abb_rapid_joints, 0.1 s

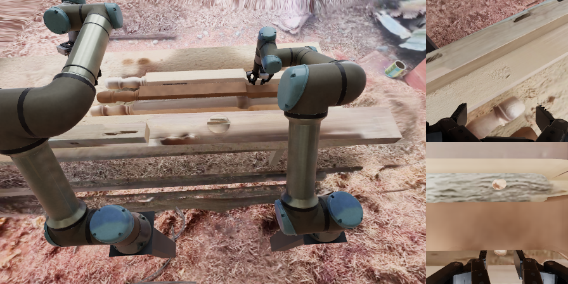R joints 91 -50 81 -122 -90 3, 705 -221 32, 0 0 -100, 2 100 0, 36. L joints 89 -64 67 -72 -78 28, 578 547 255, -36 22 -91, 52 85 0, 88. Camera -162 43 1017, 48 -1 -88, -5 -100 -2
T_ROB_R: MoveAbsJ [91.5,-49.7,81.1,-121.8,-90.4,3.2], vmax, fine, tool0;
T_ROB_R: g_MoveTo 36.3;
T_ROB_L: MoveAbsJ [88.6,-63.5,67.3,-72.0,-78.2,28.4], vmax, fine, tool0;
T_ROB_L: g_MoveTo 87.6;

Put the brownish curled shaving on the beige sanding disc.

T_ROB_R: MoveAbsJ [91.5,-48.7,81.5,-123.2,-90.4,3.2], vmax, fine, tool0;
T_ROB_R: g_MoveTo 35.8;
T_ROB_L: g_MoveTo 87.3;
